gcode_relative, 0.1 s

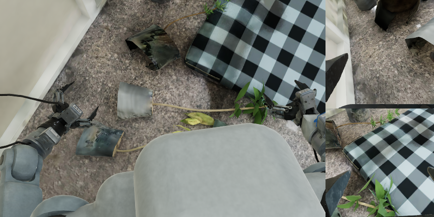R 294 -323 228, 79 23 -57, 26 -97 -3, 101. L 361 240 180, 67 -54 -52, -74 -56 -37, 101. Camera 63 49 1371, 18 -3 -98, -14 -99 0

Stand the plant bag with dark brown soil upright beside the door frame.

T2 G91 G1 X11.7 Y-17.6 Z-4.2 A3.9 B1.2 C-5.4 S101.4
